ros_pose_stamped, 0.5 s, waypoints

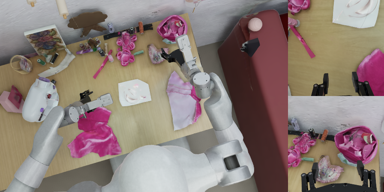R 458 -221 188, 80 14 -59, 15 -99 -2, 71. L 370 161 90, 28 -34 -90, -96 -7 -28, 44. Camera 149 -8 1484, 12 -3 -99, -30 -95 0
right_pose: {position: {x: 0.4578, y: -0.2207, z: 0.1875}, orientation: {x: -0.889, y: -0.064, z: -0.452, w: 0.044}}
right_gripper: {position: 0.0706}
left_pose: {position: {x: 0.3701, y: 0.1611, z: 0.0903}, orientation: {x: 0.698, y: -0.680, z: 0.225, w: 0.022}}
left_gripper: {position: 0.0443}

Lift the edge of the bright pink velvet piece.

left_pose: {position: {x: 0.3477, y: 0.1447, z: 0.0662}, orientation: {x: 0.574, y: -0.806, z: 0.141, w: 0.011}}
left_gripper: {position: 0.0353}
